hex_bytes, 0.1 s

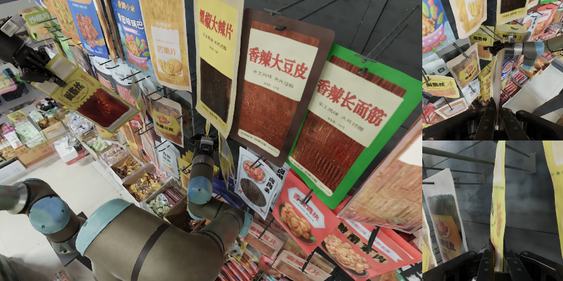R -12 689 680, 7 15 99, 99 14 -9, 8. L -428 397 593, 60 80 6, 10 0 -100, 2. Camera 1816, 0 73 68, 100 -1 0

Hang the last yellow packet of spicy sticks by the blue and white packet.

7F97E07C082E7FB7E6FF0800800800800800800FFF
